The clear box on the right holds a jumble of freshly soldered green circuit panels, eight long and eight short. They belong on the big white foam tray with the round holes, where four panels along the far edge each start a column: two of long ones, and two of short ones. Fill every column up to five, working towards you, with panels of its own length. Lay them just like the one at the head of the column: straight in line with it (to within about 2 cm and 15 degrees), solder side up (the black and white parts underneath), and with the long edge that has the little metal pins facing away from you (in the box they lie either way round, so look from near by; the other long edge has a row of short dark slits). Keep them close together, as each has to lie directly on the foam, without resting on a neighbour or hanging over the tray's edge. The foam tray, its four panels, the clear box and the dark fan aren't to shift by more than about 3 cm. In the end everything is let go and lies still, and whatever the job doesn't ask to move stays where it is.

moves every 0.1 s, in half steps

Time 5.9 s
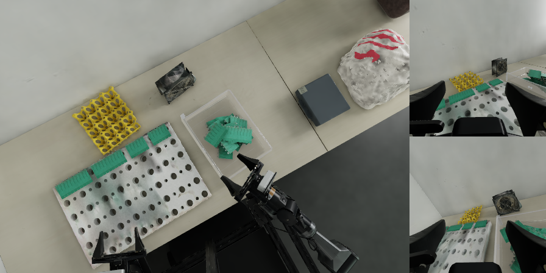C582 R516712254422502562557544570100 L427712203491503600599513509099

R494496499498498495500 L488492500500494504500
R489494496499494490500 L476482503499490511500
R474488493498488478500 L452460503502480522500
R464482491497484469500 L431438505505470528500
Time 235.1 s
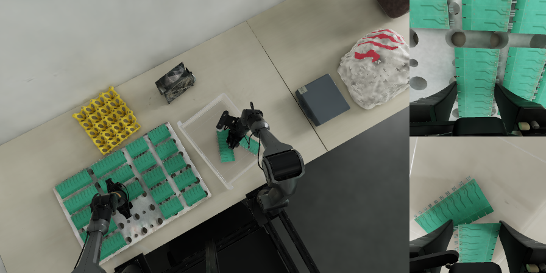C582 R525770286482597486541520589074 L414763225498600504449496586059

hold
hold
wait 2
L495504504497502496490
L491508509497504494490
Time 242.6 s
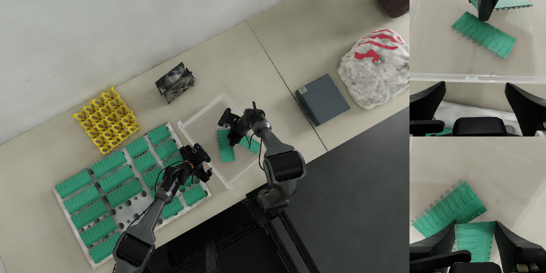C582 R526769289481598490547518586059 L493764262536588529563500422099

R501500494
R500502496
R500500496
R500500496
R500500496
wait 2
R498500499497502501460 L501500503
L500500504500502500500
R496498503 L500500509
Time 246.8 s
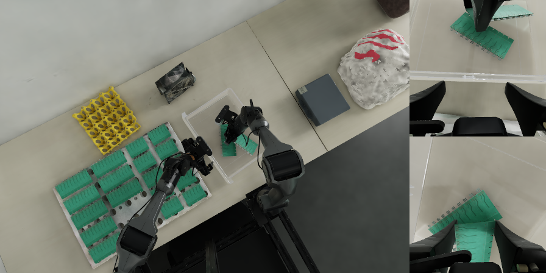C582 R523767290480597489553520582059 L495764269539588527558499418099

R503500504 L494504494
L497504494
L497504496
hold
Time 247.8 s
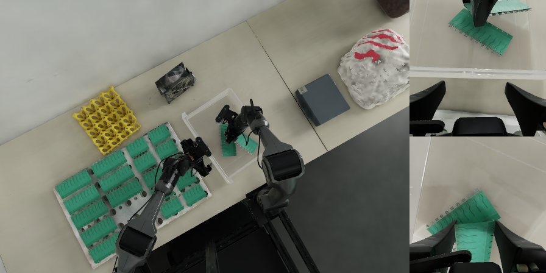C582 R523767291480597489553520582059 L494762267538589525557499418099

R496478498 L450426484
R490450490 L405434491502496505500
R479422479 L370452499503494511500
R446416466503476499490 L348470498503494515500
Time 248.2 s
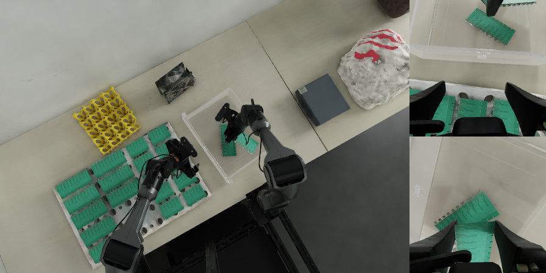C582 R522760291480598491553519583059 L478752266535590527560501420099

R415422455505452498490 L341480495502494517500
R393444450510428499490 L341482486499494518500
R385462448510416499490 L345482479498494517500
R385476444512408500490 L347484466498494517500
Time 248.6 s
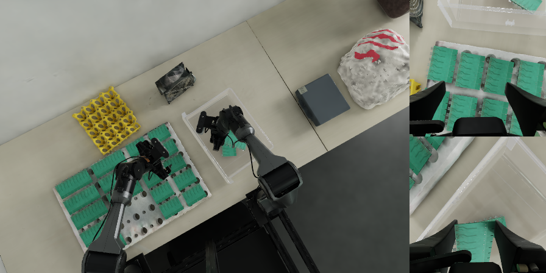C582 R504751284484598490517513598059 L450750264525593528563506423099

R388484438512406500490 L349486458496494516500
R393494430511408497490 L351488448496494516500
R394496423511408497490 L354488438494494515500
R398498416510410499490 L360490427491494516500
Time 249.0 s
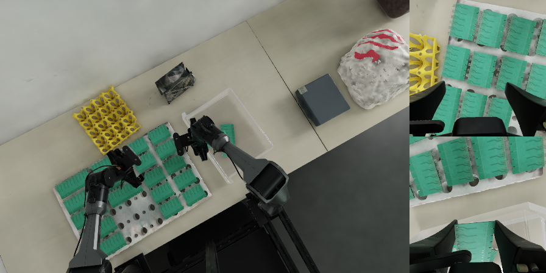C582 R488750276489599491472506596059 L428748257517595526566509425099

R402500412510412499490 L364490419491494516500
R409502404510412499490 L373492407490494515500
R414502398512414500490 L378494399489494512500
R420502392512414500490 L388494388487494511500
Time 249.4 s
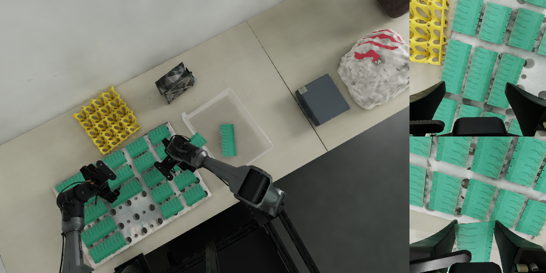C582 R471751262492599493429500570059 L405746243508597522569511428099

R425502388509416500490 L396496381485494510500
R432504383509418500490 L408496372484494509500
R438504377509420500490 L416498367484494507500
R445504372510420499490 L430500357484494505500
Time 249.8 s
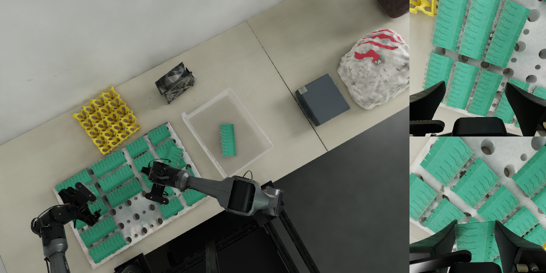C582 R456752241494600496403495525059 L386745219501599513573508432099

R451506368512422500490 L440500353482492504500
R461506367511424501490 L457500358483494502500
R467508365509426500490 L471500365484494500500
R473510362509428500490 L487502386485496499500
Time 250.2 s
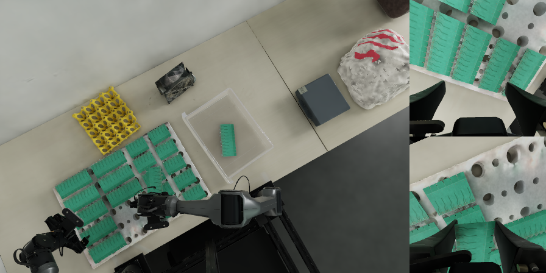C582 R448753219493600498402493482059 L378745196499600504576503435099

R479512360509428500490 L496502404488496498500
R482520376508442498490 L501502432490498497500
R484526393506454497490 L502502451492498498500
R488538427505474496490 L504502472
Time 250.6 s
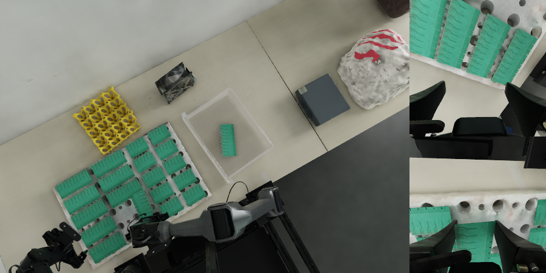C582 R443757199493600500413494452059 L377745185500600499578499437099

R490544451503486495490 L505500487
R496536475503494495490 L506500494
R498524487 L505500496
R502508492 L504500497
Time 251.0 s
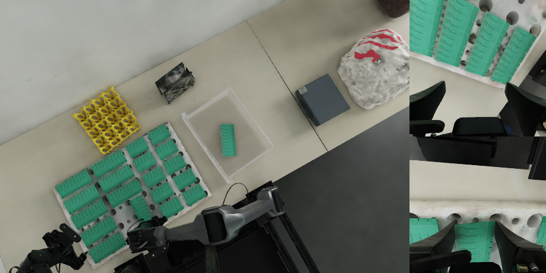C582 R442764196496600501414497448059 L377745184500600499578499438099

R502500492 L504502497
R502496492 L504502497
R503496490
R503496490
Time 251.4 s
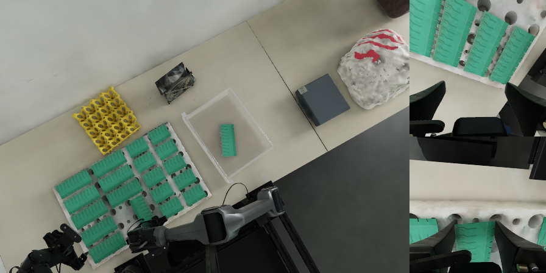C582 R442764196496600501414497448059 L378745184501600498578499437099

R503496490
R502496492
R500498496
hold
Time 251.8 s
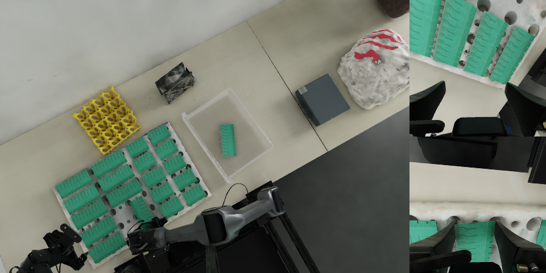C582 R443764195496600501415497447059 L378745184501600498578498437099

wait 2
R501500498495502497490
R501502498489502496490
R501504498491502495490
R503506499493502496490
R503506504497502496514
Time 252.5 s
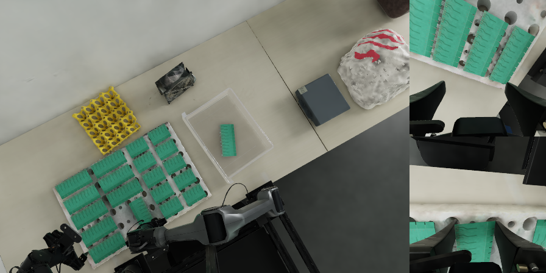C582 R442763194496600498415495448059 L378745184501600498578498437099

R504506505497502496510
R504506505497502496507
R504506505
R504506505
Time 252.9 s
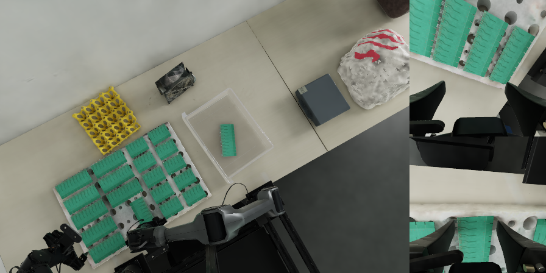C582 R442763194496600497414495449068 L378745184501600498578498437099

R505506503
R507490504501500498500
R508474507504500502500
R519458531504510505500 L508502511500494500491
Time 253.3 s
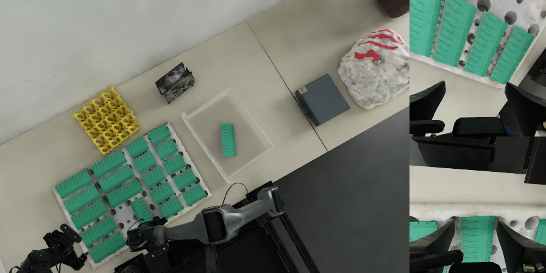C582 R443762195497600497414496449068 L378745184501600498578498437097

R526444556503520506500 L516504520503488499491
R525450591502548508500 L532508541503474499485
R520460616502572508500 L546512557504464497490
R521472628500588509500 L567516573502448496486
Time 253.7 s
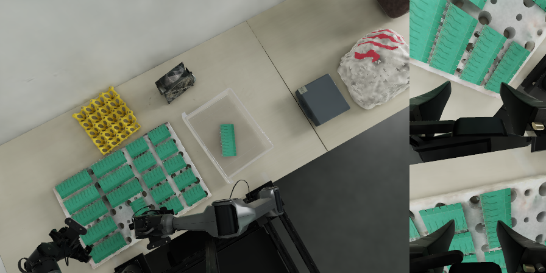C582 R448756206496600498405496468068 L383746187502600497583497445081

R524476630496594507500 L583520582503438495490
R532478625493598508506 L598522579503432495495
R536480620493600508506 L605524574502428492500
R543482613492600510506 L610524561500428491500
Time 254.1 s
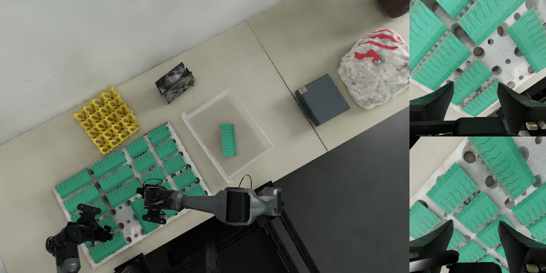C582 R455753230494600500405494529074 L400749200504600497598495479071

R547484606492600510500 L615524552498428492500
R552484600490602510500 L618526538495428493500
R556486597490602510500 L622526528495428493500
R562488591491602511500 L614524517494432494500
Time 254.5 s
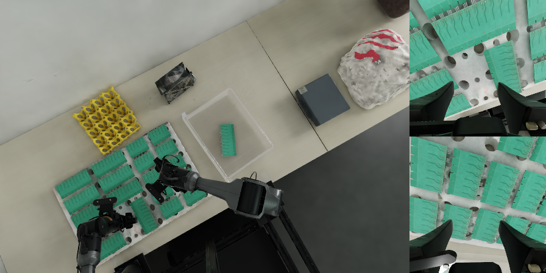C582 R465751247491600500436494577076 L419753205507600496599494516071

R564488588491602511500 L604522509492436493500
R568490581491602511500 L588518503494444494500
R569492577491602511500 L573516499493452496500
R575494571491602511500 L556514499495464497500
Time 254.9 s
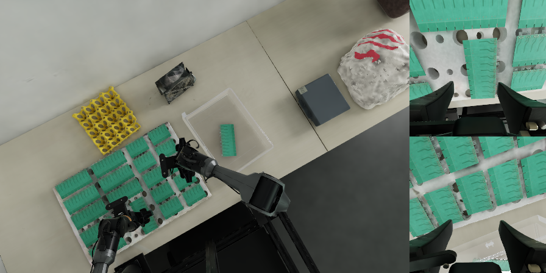C582 R476751259489599502482496598076 L432755204509599494591494540071

R577496567491600511500 L540512502496474498500
R580498562492600514500 L524508502499484497500
R582500559492600514500 L513506505501490498500
R583504552492602514500 L508506507501494498500
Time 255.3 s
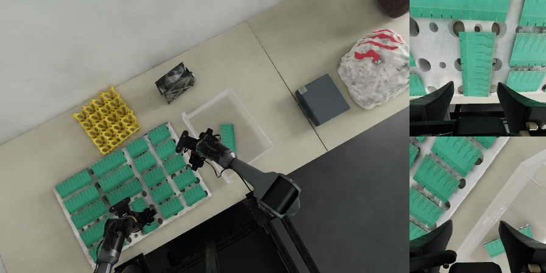C582 R492751270486599504545503589076 L436756204509599493587495549071

R585506549492602514500 L508504507
R588510544494602515500 L508504507
R591514541494600515500 L507504508
R587520537496594516500 L506504506
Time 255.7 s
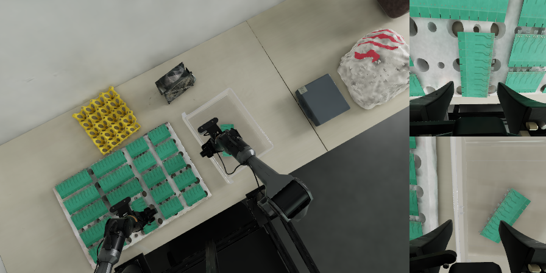C582 R505754276484598507583509556076 L436756204510599493587495550071

R585524533497588514500 L503502504
R570526530499570511500
R559526526500556509500
R540522522503534506500
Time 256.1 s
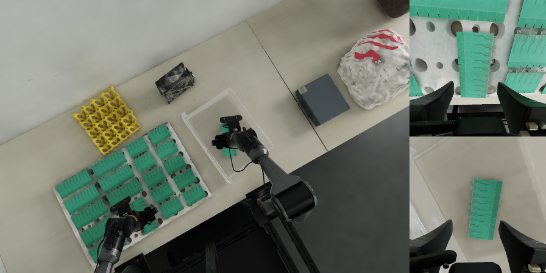C582 R519759281483598511598515513076 L437756204510599494586494550071

R528522520504520505500
R514516512504508502500
R508510507
R504506502
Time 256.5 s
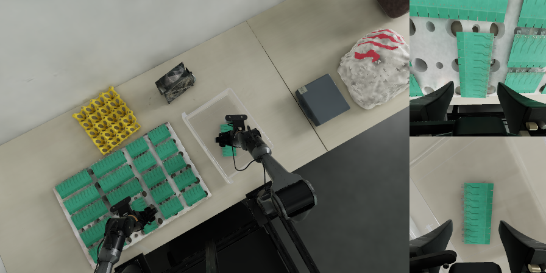C582 R522760283482597513598517507076 L437756204510599494586494550071

R502504501
R502504501
R502504501
R502504501
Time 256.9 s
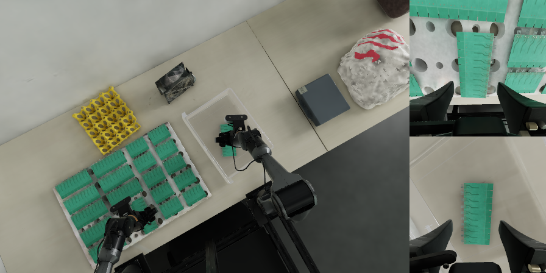C582 R522761283482597514598517507076 L437756204510599494586494550071

hold
hold
hold
hold
R499510502497500496500 L499510497
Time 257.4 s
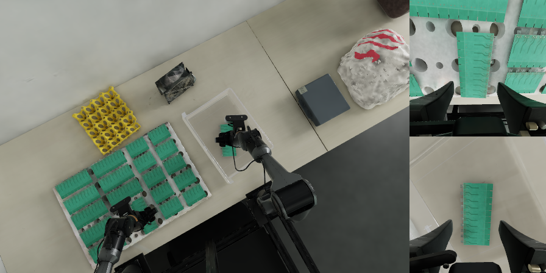C582 R522761283482597514598517507076 L437756204510599494586494551071

R498518504498500492500 L497518496503500499500
R494532506499500490500 L498530495
R490538510501498489500 L499538493
R487536511503498495500 L500536496
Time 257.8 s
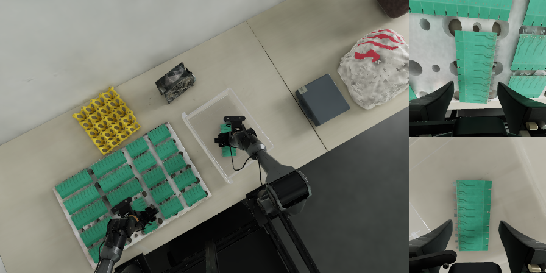C582 R522767283488599511599511506076 L437761204511599495586493551071

R488532509 L499532497
R489520508 L501522498
R493514501 L500516496
R495506497 L500508496
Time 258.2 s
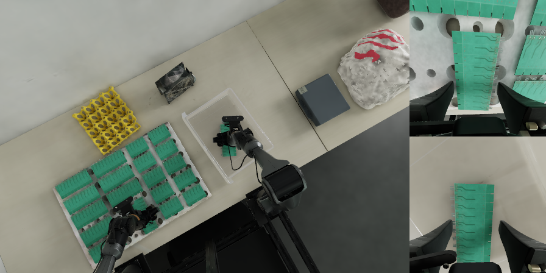C582 R521771284488598513599511506076 L437764204511599495586493551071

R495502497 L498506495
R495500497 L499504493
R495500497 L501502494
R495500497 L501502494
R496500498 L498502495
L498502495
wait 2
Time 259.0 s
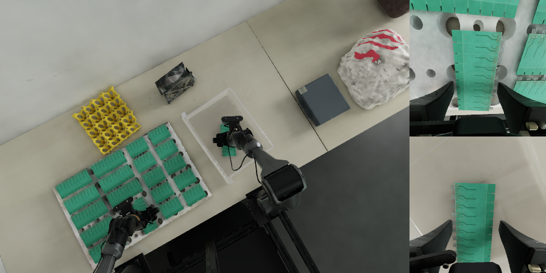C582 R521771284488598513599511507076 L437764204511599495586493551071

hold
hold
L501502498500500500480
L501502498500500500480
